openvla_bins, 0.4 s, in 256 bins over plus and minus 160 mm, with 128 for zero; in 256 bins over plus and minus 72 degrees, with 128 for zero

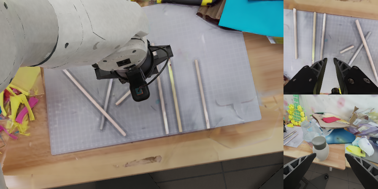R 508 52 648, -20 -61 77, 93 -37 -6, 82. L 0 -42 874, 14 23 96, -95 29 7, 19. Camera 872, -14 -23 -96

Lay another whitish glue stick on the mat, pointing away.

128 128 128 128 128 128 255 42 156 129 119 120 83 61
